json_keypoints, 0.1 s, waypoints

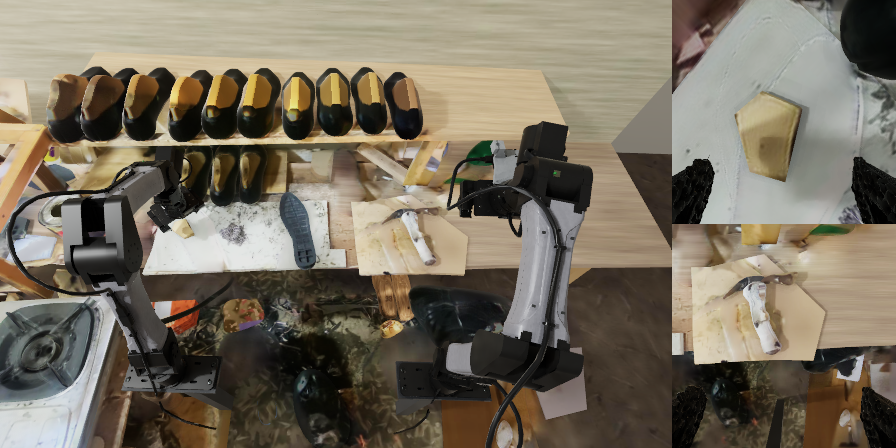R 280 -350 324, 48 2 -88, 0 -100 -2, 94. L 394 376 63, 17 17 -97, 73 -69 1, 81. Camera -159 -49 917, 54 0 -84, 2 -100 2
{"right": {"points": [222.6, -352.5, 429.0, 280.6, -293.5, 325.0, 280.3, -407.4, 322.6]}, "left": {"points": [374.0, 355.5, 179.9, 430.9, 341.0, 63.7, 357.4, 410.3, 62.9]}}

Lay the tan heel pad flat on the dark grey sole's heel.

{"left": {"points": [373.1, 359.3, 172.9, 427.7, 347.4, 55.6, 354.3, 415.0, 57.1]}}
